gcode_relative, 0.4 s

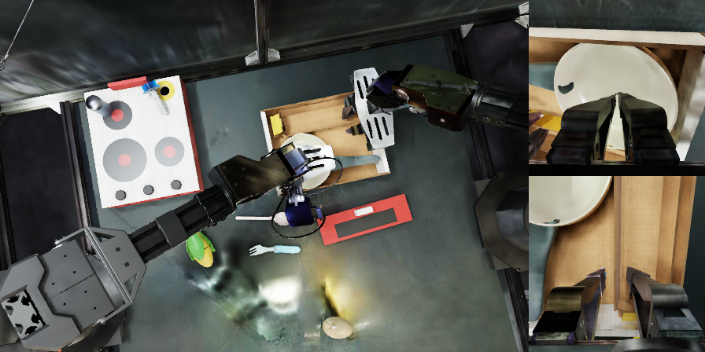R 262 -151 29, -1 16 -99, 100 2 -1, 19. L 204 -42 18, 9 -31 -95, -1 95 -31, 0. Camera 131 54 767, 7 -2 -100, -19 -98 0

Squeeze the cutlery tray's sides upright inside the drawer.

T1 G91 G1 X19.2 Y2.2 Z28.7 A0.1 B0.2 C0.2 S64.2
T2 G91 G1 X-0.2 Y0.3 Z-0.4 A0.3 B-0.1 C-0.3 S0.4
